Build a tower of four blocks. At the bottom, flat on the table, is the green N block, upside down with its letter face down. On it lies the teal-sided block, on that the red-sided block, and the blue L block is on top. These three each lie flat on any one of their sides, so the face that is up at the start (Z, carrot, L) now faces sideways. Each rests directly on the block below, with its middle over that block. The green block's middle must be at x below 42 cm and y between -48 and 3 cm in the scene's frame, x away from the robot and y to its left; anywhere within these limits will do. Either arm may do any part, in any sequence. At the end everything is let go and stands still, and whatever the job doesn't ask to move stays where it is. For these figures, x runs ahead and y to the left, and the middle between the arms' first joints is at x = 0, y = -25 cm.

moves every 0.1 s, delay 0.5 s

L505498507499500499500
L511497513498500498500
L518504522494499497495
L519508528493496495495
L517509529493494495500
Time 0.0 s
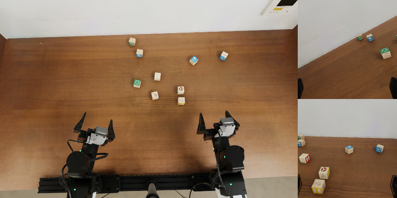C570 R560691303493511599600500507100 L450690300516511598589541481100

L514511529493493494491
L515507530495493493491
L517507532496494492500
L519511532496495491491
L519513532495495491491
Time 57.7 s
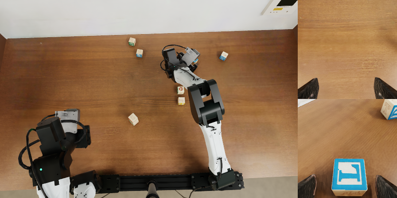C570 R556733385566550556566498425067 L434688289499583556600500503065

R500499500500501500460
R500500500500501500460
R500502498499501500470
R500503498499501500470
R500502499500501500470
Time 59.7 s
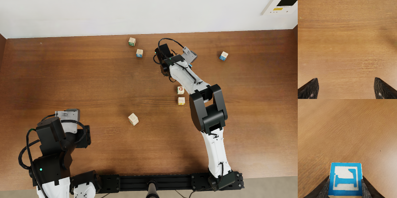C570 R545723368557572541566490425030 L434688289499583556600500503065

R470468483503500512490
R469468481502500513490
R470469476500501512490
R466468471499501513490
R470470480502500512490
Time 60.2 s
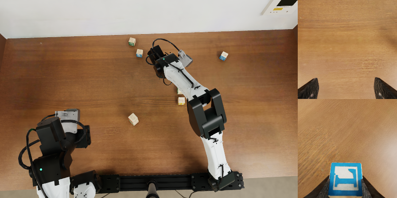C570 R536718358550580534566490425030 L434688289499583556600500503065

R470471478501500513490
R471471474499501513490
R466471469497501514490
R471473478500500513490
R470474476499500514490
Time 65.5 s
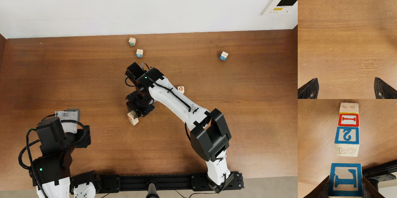C570 R481704304460587470568505426030 L434688289499583556600499503065

R498514501498500498490
R498514501498500498490
R499514501498500498490
R499511501
R499506501
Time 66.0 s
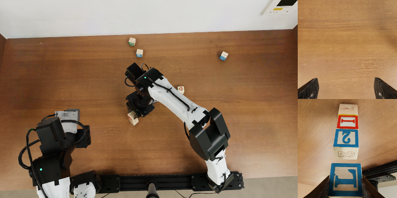C570 R481705304461587469568504427030 L434688289499583556600499503065

R499502501
hold
hold
hold
R500500500500500500537
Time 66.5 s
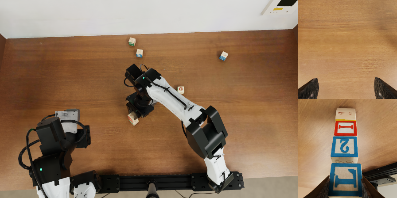C570 R481708304463587467568501427030 L434688289499583556600499503065

R500499500500500500537
R501492501500500499529
R503484503
R504468507
R505454513501500501500
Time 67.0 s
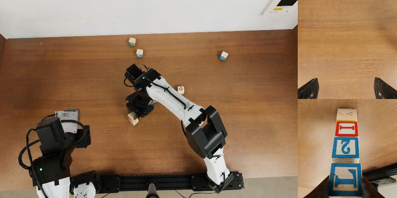C570 R480709304463587467568502427034 L434688289499583556600499503065

R505453515
R504460515503499502500
R502477509
R499489506
R500496503
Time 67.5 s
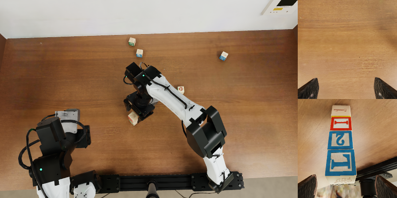C570 R482704304465587465568497426066 L434688289499583556600499503065

R500496502
R501495502
R501495502
R501495502
R501497502
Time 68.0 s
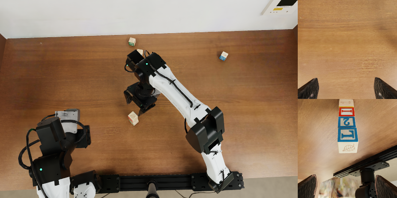C570 R483693307464587465568499426066 L434688289499583556600499503065

R501498502
hold
hold
hold
hold
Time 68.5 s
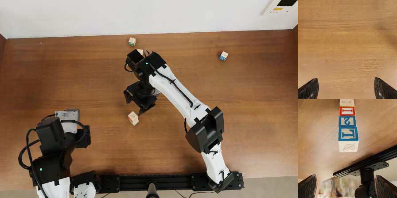C570 R483692308464587466568499427066 L434688289499583556600499503065

hold
hold
hold
hold
hold
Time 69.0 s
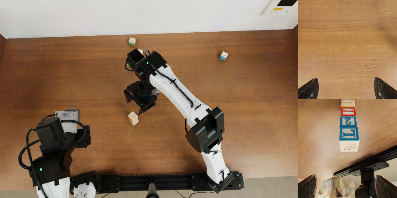C570 R483691308464587466568500427066 L434688289499583556600499503065

hold
hold
hold
hold
hold
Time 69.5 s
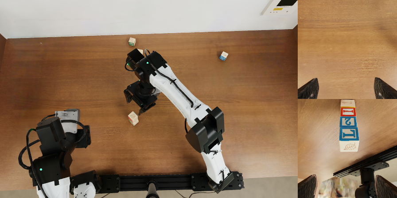C570 R483691308464587466568500427066 L434688289499583556600499503065

done
